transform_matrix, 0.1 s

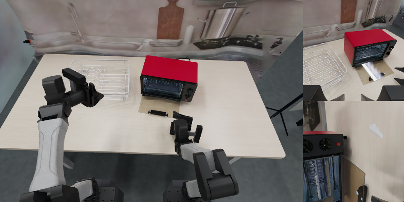R 378 -165 71, 87 -17 -47, -47 7 -88, 71. L 356 193 301, 76 -54 -36, -54 -84 10, 30. Camera -80 -25 892, 57 -2 -82, 1 -100 3
right matrix: -0.185 -0.466 0.865 0.378 -0.983 0.068 -0.173 -0.165 0.022 -0.882 -0.471 0.071; gripper: 0.071
left matrix: 0.355 -0.539 0.764 0.356 -0.117 -0.837 -0.535 0.193 0.927 0.101 -0.360 0.301; gripper: 0.030

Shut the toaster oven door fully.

right matrix: -0.184 -0.483 0.856 0.379 -0.983 0.069 -0.172 -0.165 0.024 -0.873 -0.487 0.062
left matrix: 0.356 -0.537 0.765 0.356 -0.117 -0.838 -0.534 0.193 0.927 0.101 -0.362 0.301
